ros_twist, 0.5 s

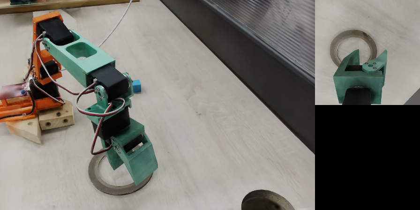R 117 -184 34, 4 -7 -100, 54 -83 8, 43. Camera 94 -456 367, 17 75 -63, 97 -22 0

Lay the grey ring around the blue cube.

twist: {linear: {x: 0.004, y: -0.005, z: -0.006}, angular: {x: -0.02, y: -0.01, z: -0.02}}
gripper: {position: 0.042}
